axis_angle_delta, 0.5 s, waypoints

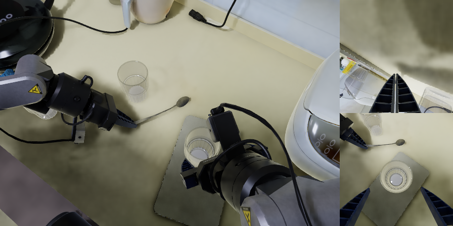R 352 -167 158, 33 47 -82, 82 -58 0, 101. L 355 64 25, 35 -64 -68, 48 75 -46, 2. Camera 155 -199 717, 37 26 -89, 57 -82 0

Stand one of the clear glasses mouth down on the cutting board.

right position: 1.9 2.6 -4.8; rotation: -0.91 0.02 0.41 0.3; gripper: 10.2
left position: -0.8 1.6 3.7; rotation: 0.16 0.98 -0.09 0.1; gripper: 6.7
